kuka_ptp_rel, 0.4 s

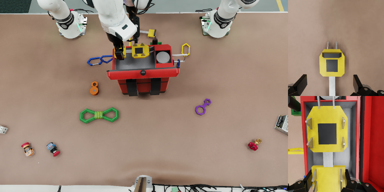R joints 104 15 -65 -95 14 102 -56, 415 -89 371, -1 1 -100, 100 6 -1, 62. L joints -66 25 -26 -117 19 138 -4, 0 -67 99, 0 1 -100, -99 17 0, 89. Camera 863 31 1039, -33 -2 -94, -1 100 -2

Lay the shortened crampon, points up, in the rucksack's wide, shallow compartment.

R: PTP_REL {A1 0.14, A2 0.25, A3 -0.31, A4 0.04, A5 0.19, A6 -0.05, A7 -0.15}
R: GRIP(22.3)
L: PTP_REL {A1 0.02, A2 -0.04, A3 0.07, A4 0.00, A5 -0.03, A6 0.02, A7 0.07}
L: GRIP(89.5)
